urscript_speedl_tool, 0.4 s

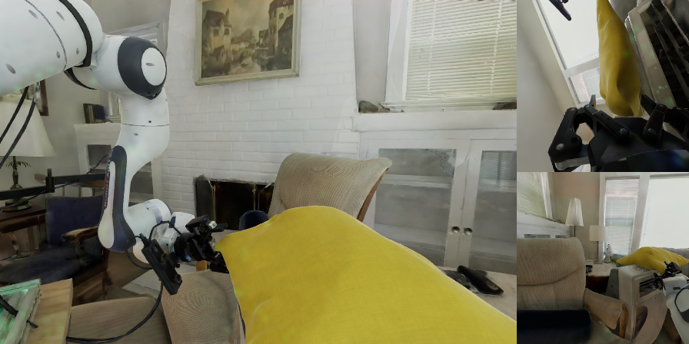R -50 239 544, 82 -27 -51, 40 90 16, 88. Camera 514, 0 14 99, 100 -1 0

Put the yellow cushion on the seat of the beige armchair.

speedl(in_tool([0.000, 0.001, 0.000, 0.00, 0.00, 0.00]), a=5)
rq_move(0)
